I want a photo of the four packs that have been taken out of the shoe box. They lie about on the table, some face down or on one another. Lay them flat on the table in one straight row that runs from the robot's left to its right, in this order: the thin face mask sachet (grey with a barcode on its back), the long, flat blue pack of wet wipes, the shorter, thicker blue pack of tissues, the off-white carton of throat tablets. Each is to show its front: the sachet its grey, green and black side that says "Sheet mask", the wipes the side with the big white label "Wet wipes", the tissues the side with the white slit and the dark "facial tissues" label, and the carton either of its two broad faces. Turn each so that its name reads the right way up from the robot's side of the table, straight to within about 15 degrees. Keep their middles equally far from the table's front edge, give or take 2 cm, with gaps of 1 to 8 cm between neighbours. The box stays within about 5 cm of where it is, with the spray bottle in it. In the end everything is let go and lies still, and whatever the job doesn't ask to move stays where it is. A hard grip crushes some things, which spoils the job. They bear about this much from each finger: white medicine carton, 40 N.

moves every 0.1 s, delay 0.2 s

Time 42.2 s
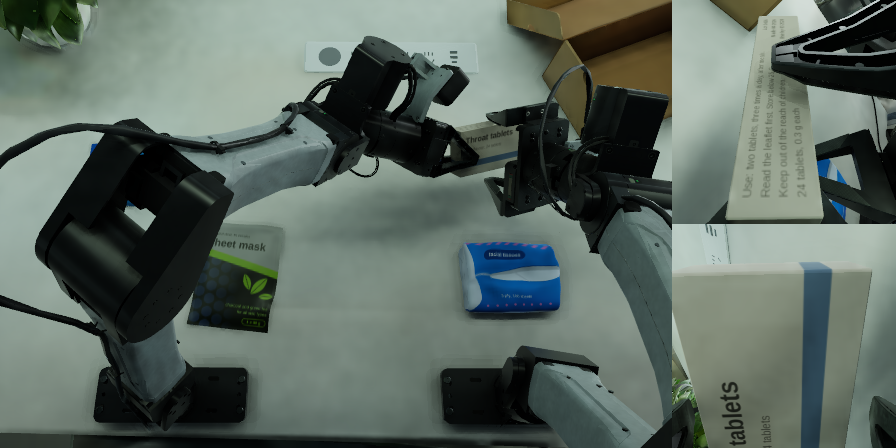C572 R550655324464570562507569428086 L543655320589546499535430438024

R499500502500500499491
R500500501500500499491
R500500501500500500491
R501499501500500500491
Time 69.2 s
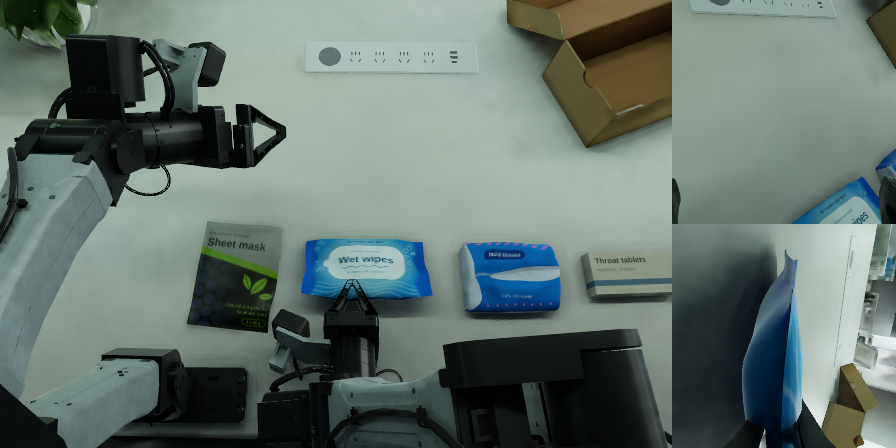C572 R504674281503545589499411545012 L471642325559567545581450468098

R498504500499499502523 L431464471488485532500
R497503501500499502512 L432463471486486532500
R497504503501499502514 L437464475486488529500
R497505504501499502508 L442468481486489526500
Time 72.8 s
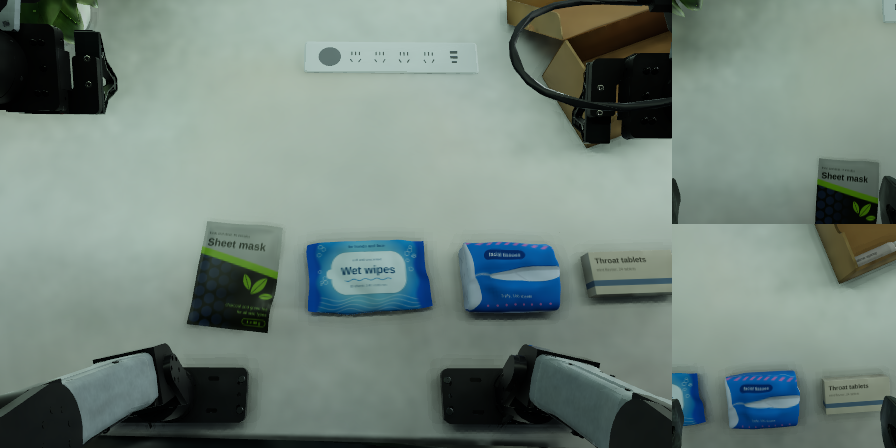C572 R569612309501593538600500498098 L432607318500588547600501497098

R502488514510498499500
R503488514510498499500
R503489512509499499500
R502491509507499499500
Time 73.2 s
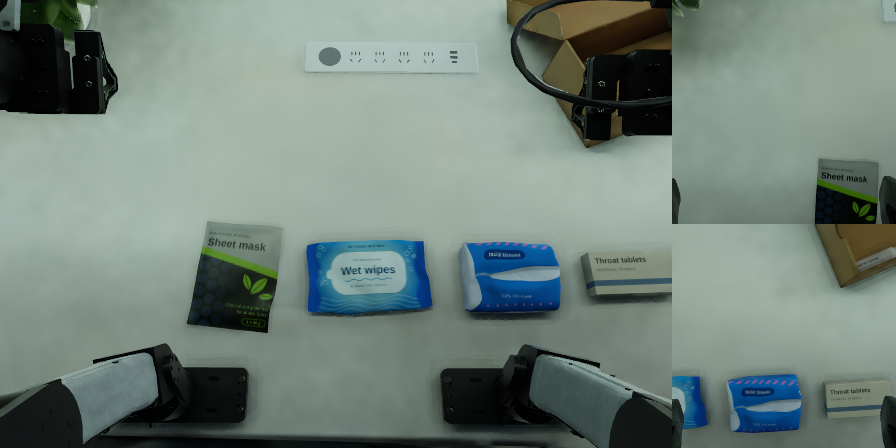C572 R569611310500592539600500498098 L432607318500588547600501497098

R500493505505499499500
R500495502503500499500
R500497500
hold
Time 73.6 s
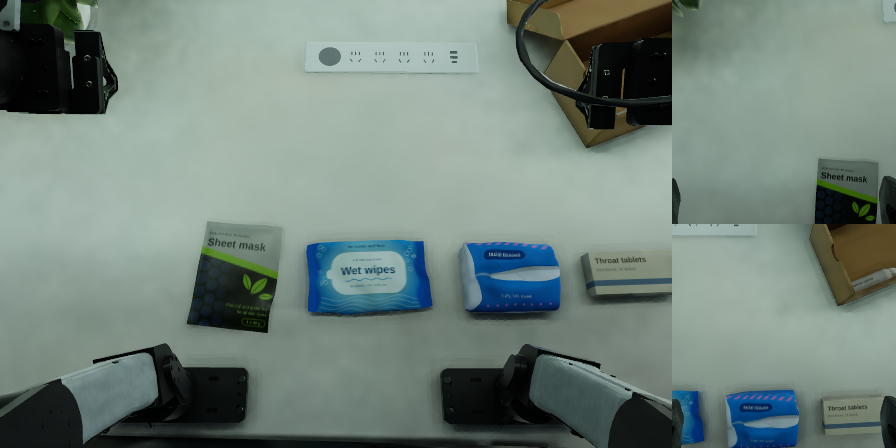C572 R570609313500589545600500499098 L432607318500588547600501497098

hold
hold
hold
hold
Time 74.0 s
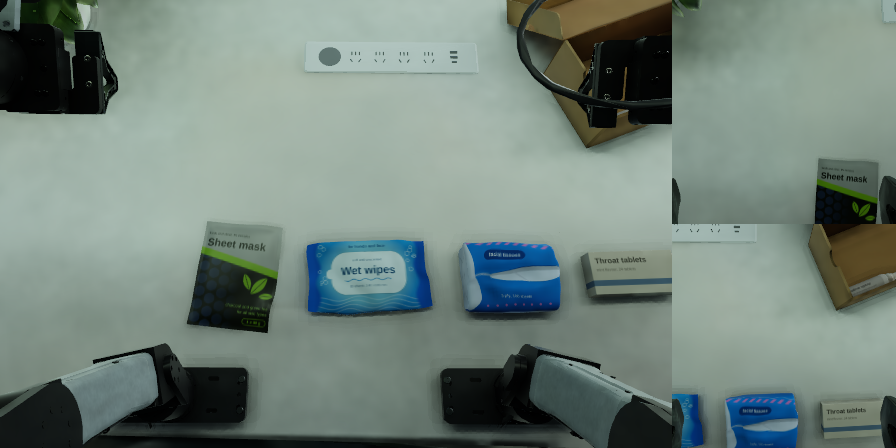C572 R570608313501589546600499499098 L432607318500588547600501497098

hold
hold
hold
hold
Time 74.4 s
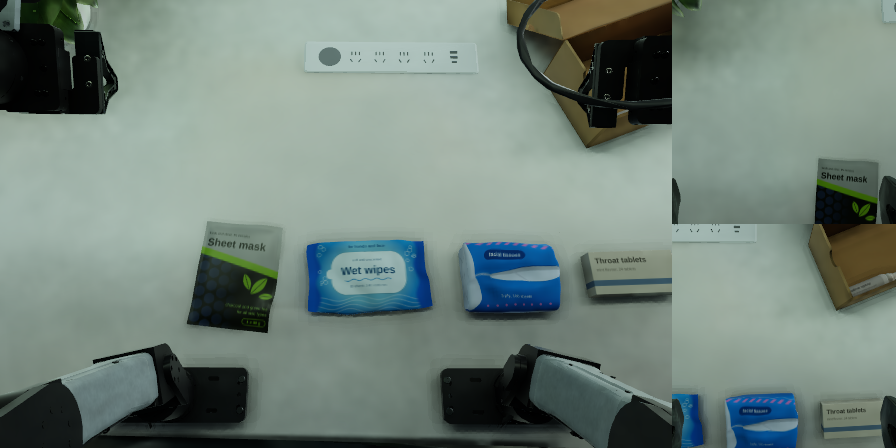C572 R570608313501589546600499499098 L432607318500588547600501497098

hold
hold
hold
hold
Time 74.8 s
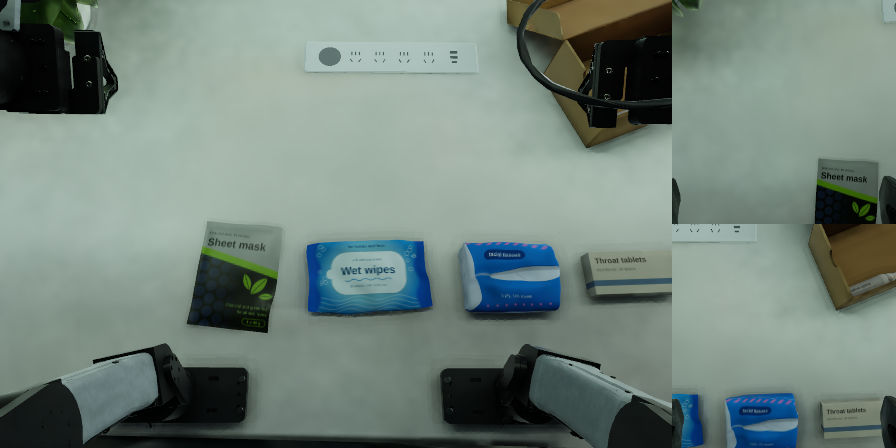C572 R570608313501589546600499499098 L432607318500588547600501497098

hold
hold
hold
hold
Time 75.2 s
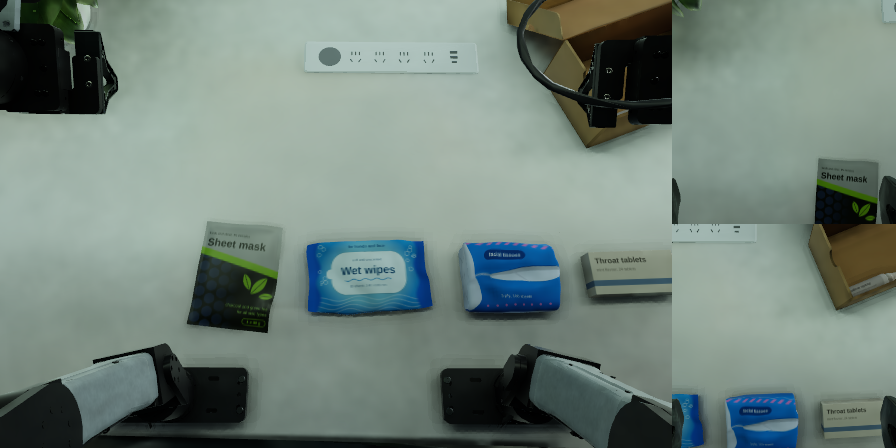C572 R570608313501589546600500499098 L432607318500588547600501497098

done
